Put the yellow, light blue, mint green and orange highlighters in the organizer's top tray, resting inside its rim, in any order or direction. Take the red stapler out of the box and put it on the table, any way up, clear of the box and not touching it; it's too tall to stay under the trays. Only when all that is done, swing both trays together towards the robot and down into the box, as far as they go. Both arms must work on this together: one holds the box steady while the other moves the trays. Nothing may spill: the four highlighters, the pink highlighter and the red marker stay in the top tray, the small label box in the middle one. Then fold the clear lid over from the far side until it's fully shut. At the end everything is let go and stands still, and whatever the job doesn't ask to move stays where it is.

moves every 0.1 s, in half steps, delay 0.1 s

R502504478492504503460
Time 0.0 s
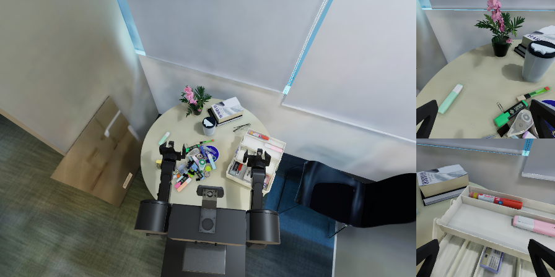C563 R571799381512537592599497489099e569811264 L454798392510535593599504488099e430811277

R506506455484508503460
R486516431475516508460
R468534413465524513480
R429556428463524517500
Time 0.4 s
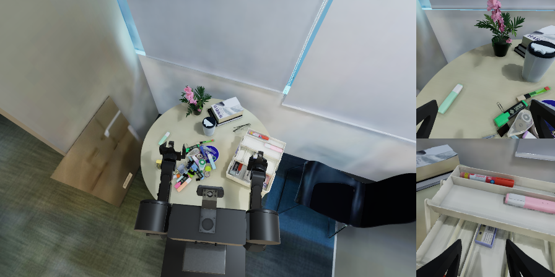C563 R571804372519553583598498479046e565812261 L454798392510535593599504488099e430811277

R411568450463522515500
R402574465464518519500e424504507
R413582466463518515500e449500509
R440568475470508505500
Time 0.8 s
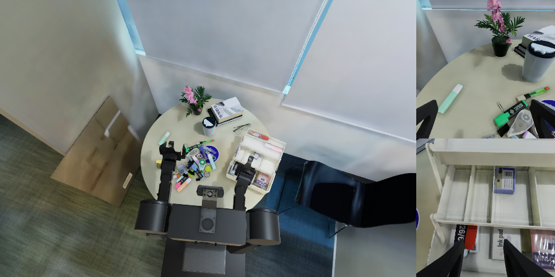C563 R556816362524574563592503462043e546813260 L454798392510535593599504488099e430811277

R452554480479506508500
R473530486488504505500e496500502
R489518489494500503500e514500499
R499508494496496496500
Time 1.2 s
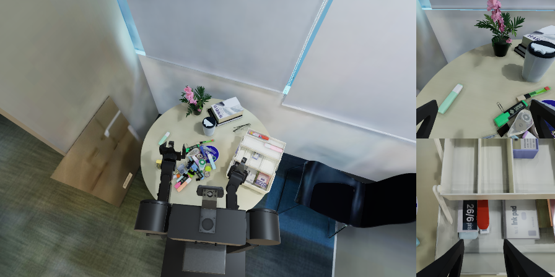C563 R548823359523581553590503457043e542813262 L454798392510535593599504488099e430811277

R509508493
R510508495
R510506497
R508506497
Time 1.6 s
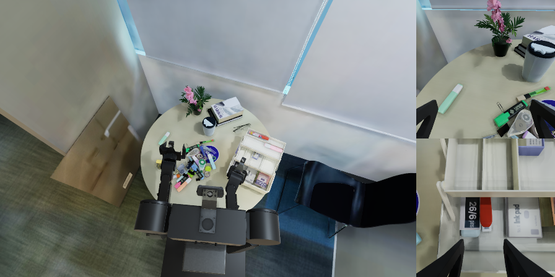C563 R547824359523582553590503457043e543813262 L454798392510535593599504488099e430811277

R506504497
R504502498
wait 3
R505518508498500502500
R510534517494498503500
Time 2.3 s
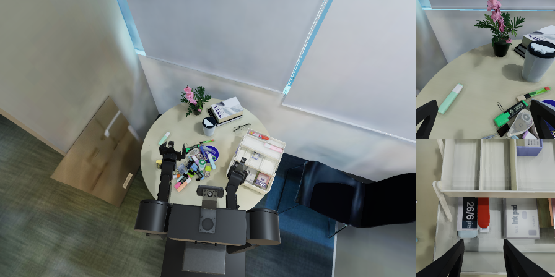C563 R548824359524582552590501457043e544813262 L454798392510535593599504488099e430811277

R510548527490498505500e545504532
R513546537492498505500e554502543
R512536541494494501500
R501536532494496503500
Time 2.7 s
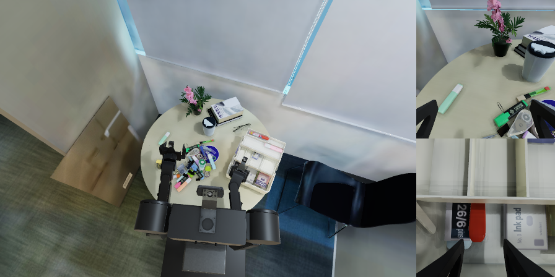C563 R551834362521586547591500458043e551813266 L454798392510535593599504488099e430811277

R494520521498498504482
R497506512500500502482e526498518
R499496510502500502486e530498515
R499492512
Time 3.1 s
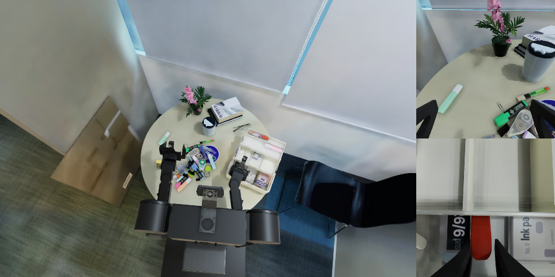C563 R552838364521587545591500459024e553813268 L454798392510535593599504488099e430811277

R491494511
R489494509
R491496507502500504492e515498513
R492496505500500502492e519498512
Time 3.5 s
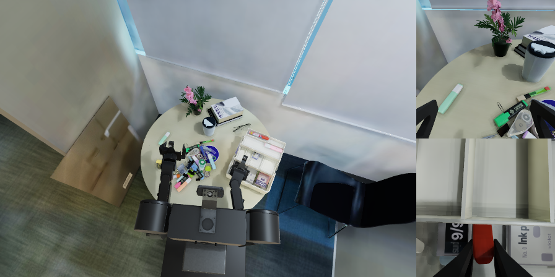C563 R552838365520587546591500459020e556813270 L454798392510535593599504488099e430811277

R500498504500498498480
R508498503502500498481
R501486488500502500481
R494472476
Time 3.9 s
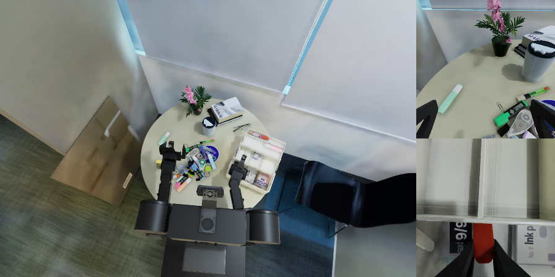C563 R551838365519587545592501460019e557813270 L454798392510535593599504488099e430811277

R487462465504500500490
R478460456508500499490e505500465
R478462452510500497490e502500458
R478456460514496495490
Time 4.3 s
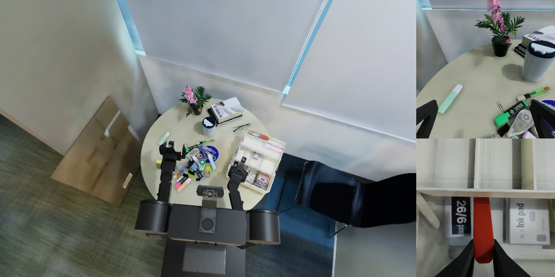C563 R549832360521586546591500459019e557813267 L454798392510535593599504488099e430811277

R487444471518500496490
R488438479520500496490
R489436485522500496490
R485436485522500496490
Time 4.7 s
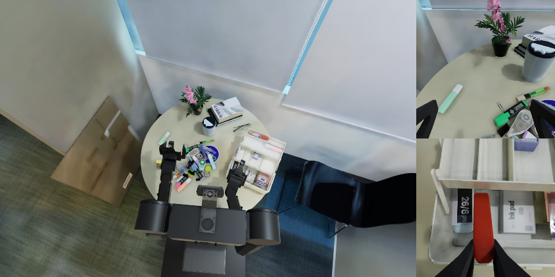C563 R548823356526579555591499459019e557813261 L454798392510535593599504488099e430811277

R484446477516500499490
R482454474512500501490
R486472479508500501490
R485486489505500506490
